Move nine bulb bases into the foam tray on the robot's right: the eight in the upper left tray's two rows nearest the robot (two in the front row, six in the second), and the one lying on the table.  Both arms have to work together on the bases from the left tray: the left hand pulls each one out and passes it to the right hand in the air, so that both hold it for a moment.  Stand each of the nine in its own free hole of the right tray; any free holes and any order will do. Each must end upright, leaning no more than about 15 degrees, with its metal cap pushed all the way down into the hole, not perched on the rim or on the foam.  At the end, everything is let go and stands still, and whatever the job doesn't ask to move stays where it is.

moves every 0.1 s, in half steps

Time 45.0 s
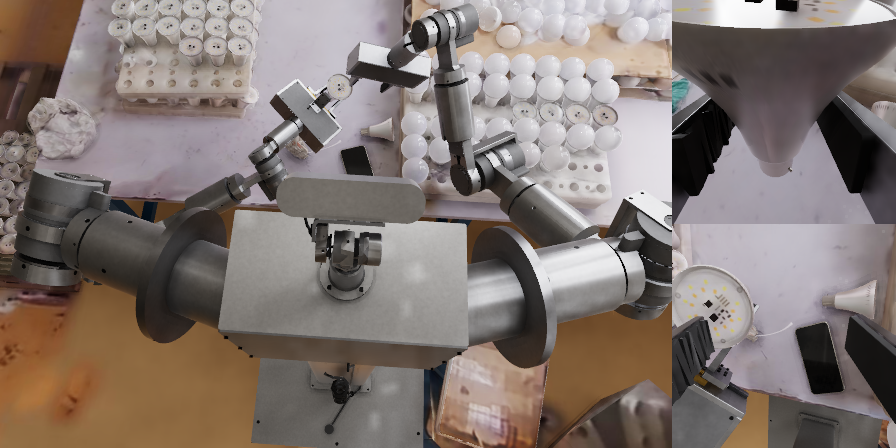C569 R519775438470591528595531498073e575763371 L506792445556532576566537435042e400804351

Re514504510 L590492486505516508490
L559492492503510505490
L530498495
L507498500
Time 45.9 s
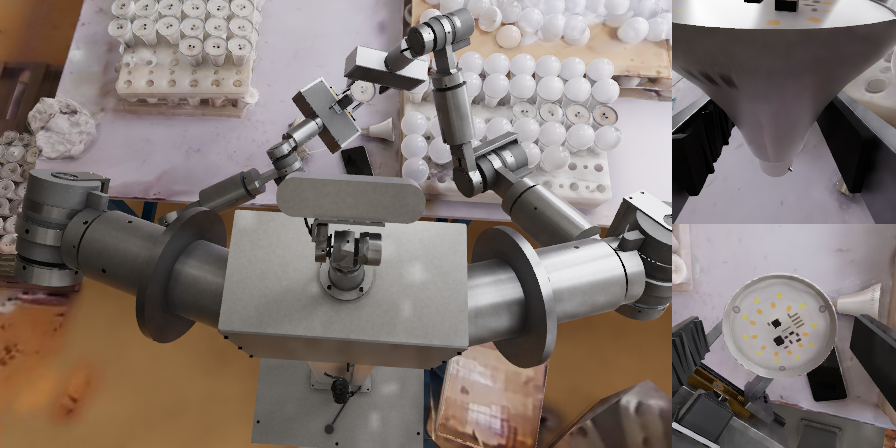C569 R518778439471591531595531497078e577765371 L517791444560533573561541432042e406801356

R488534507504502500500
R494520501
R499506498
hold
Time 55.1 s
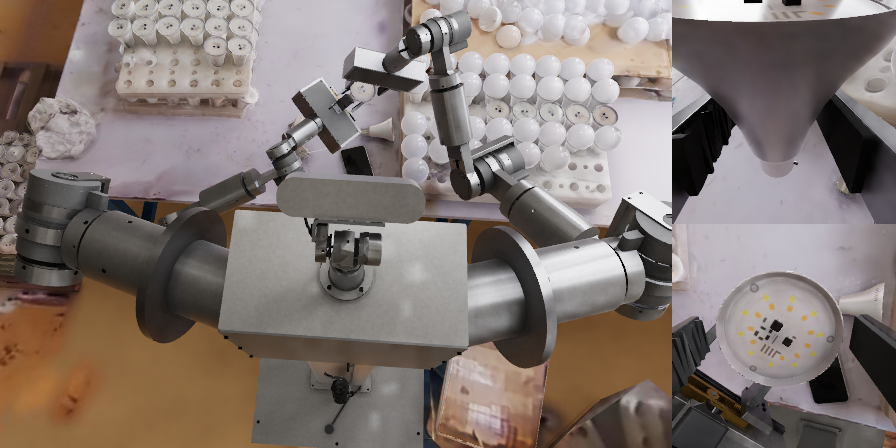C569 R517781439471591529595531498078e575765370 L516791443560533573561540432042e407801355

R496520505
Re510504505
Re510504505
hold
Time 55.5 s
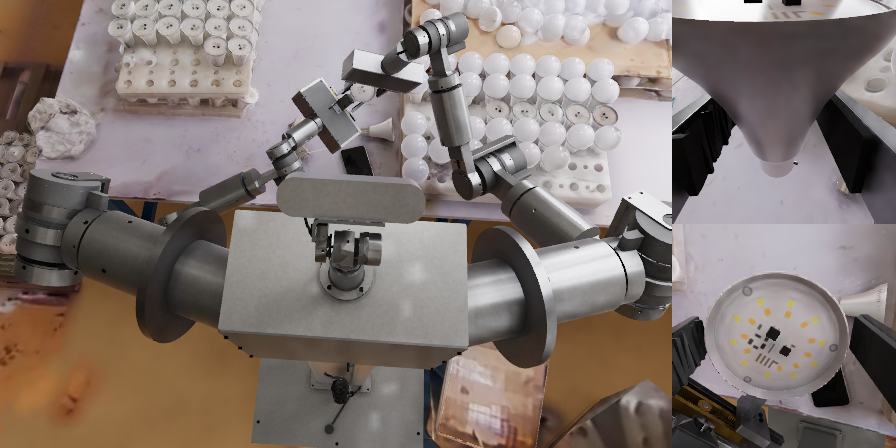C569 R517782440471591529595531498078e576766370 L516791443560533573561540432042e407801355

hold
hold
R500500500501500502495
R500500500501500502495
R500502500500500500492
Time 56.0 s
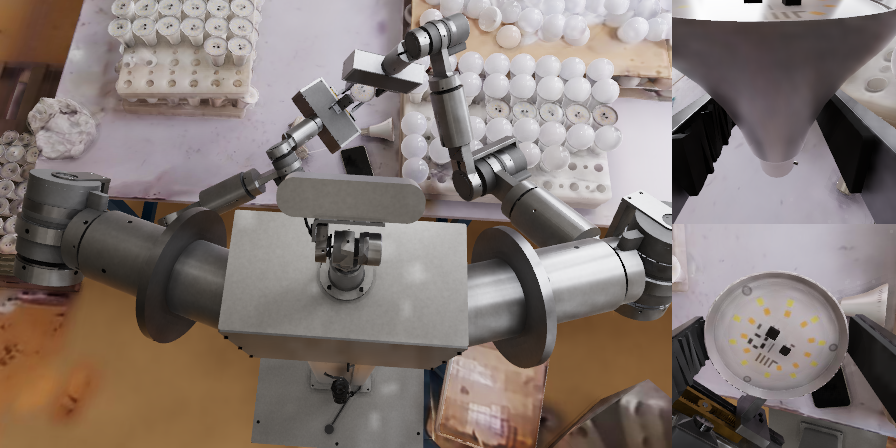C569 R517782440470591529595532498071e577766370 L516791443560533573561540432042e407801355

R500502500500500500492
R500500500500500500492
R500500500500500500492
R500500500500500500492e510500508
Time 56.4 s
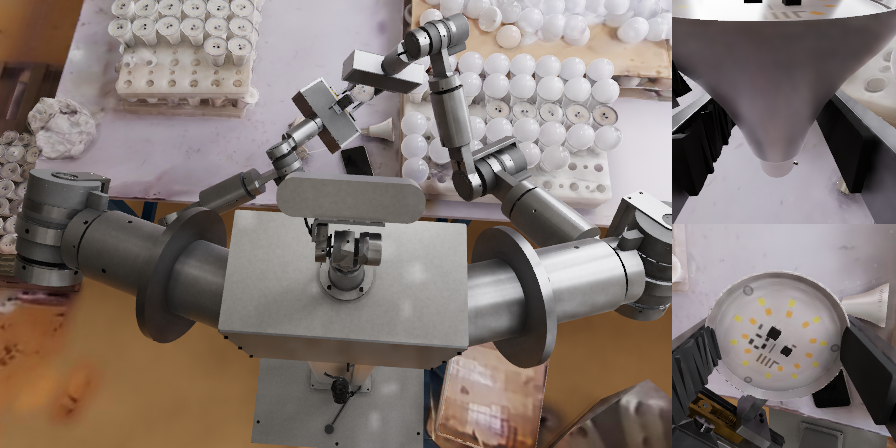C569 R517782440470591529595532498060e577766370 L517791443560533573561540431042e407801355

R500500500500500500492e510500508
R503502501500500500492
R500502500500500500495
R500500500500500500506
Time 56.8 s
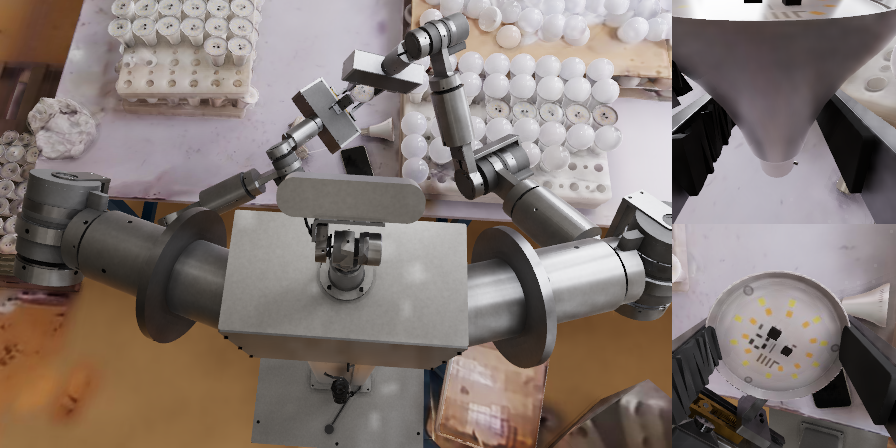C569 R517782440470591529595532498060e578767371 L517791443560533573560541431042e407801355

hold
hold
L500500500500500500528
L499500498500500500528
L488492484500500500520
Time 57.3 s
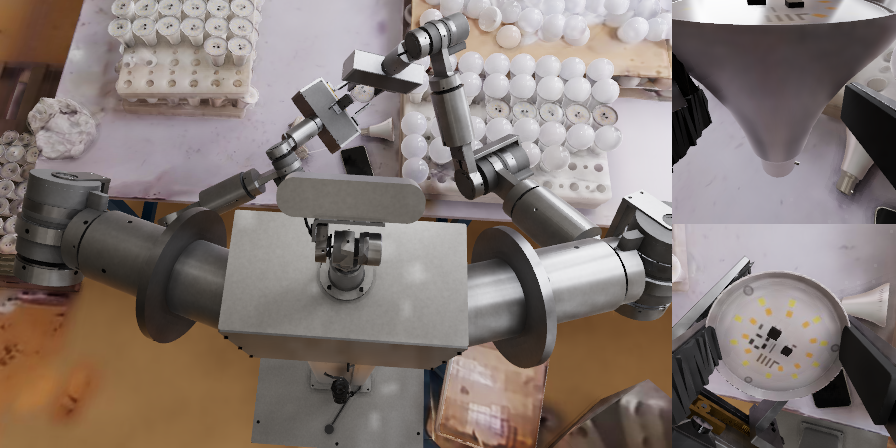C569 R517782440470591529595532498060e578766371 L516791443560533573561540432069e406802354

L478486472
R520500506499490494500 L443488472501494497500
R541502512495482489500 L406490474500488496500
R578502522493468481500 L387504500495480489500
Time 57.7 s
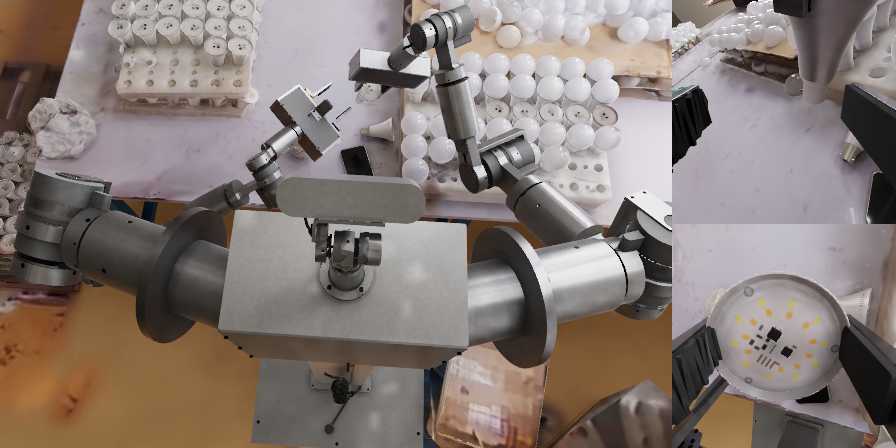C569 R521783441472593525596528504060e580765374 L504788438557532576565539435069e399805348

R608502529491454475500 L380518527493472485500
R622504530490450473500 L377524537493470485500
R629508526489446471500 L376522539493470485500
R629514518493458478500 L377524537493470485500
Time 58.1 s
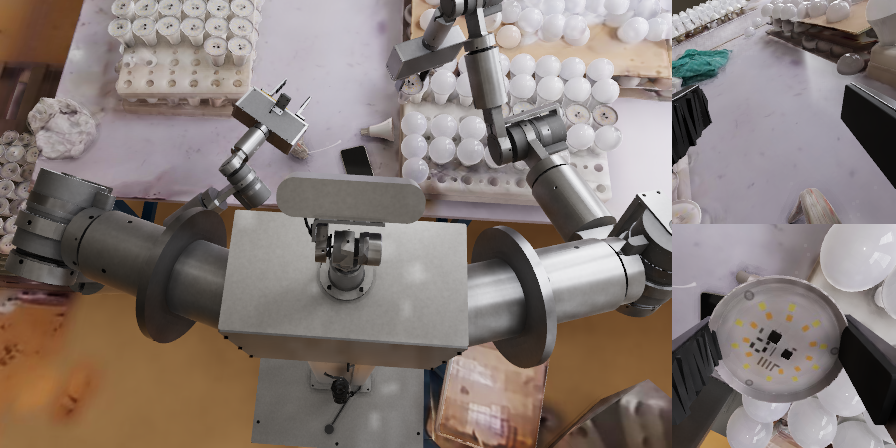C569 R550785446487599508589508544060e597759387 L473792446540530587584525452069e389809336

R632520512494472487500 L377522537493470485500
R632528500494474490500 L378522536494472487500
R630532492495472489500 L378522538494472487500
R618546493495480489500e569540490 L376522539493470485500
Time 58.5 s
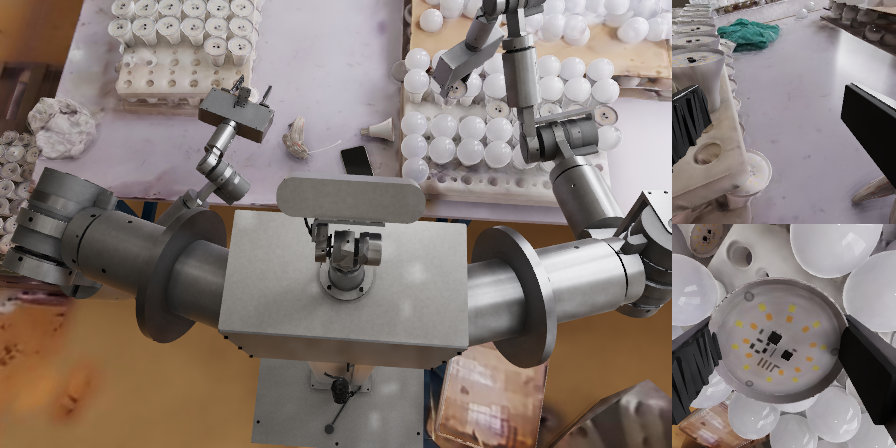C569 R578791446495600502578503562060e614764390 L446797455523530592595513472069e383810329

R609558493496486490500e559542482 L378520538495470484500
R570552494497492492500 L385520534494474487500
R538544497 L391518533494474487500
R516522499 L422512525496480490500
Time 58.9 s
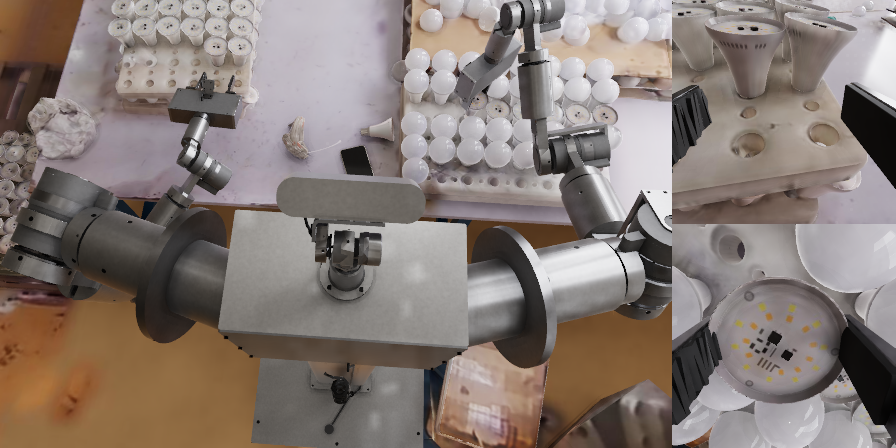C569 R591801445499600500575500566060e623771387 L422800462508532594600502491069e380810327

R504504500 L450508515497488495500
L476504508
L495502503
hold
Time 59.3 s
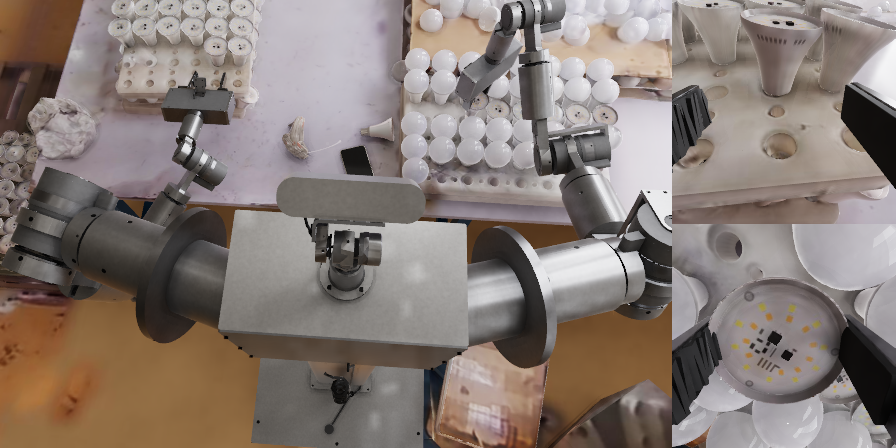C569 R592802445499600500575500566060e623771386 L417801464505533594600500495069e380810327

hold
hold
R497518499 L502506515500500504486
R497534499 L504512533501500506486
R499536498 L503518554502500511500
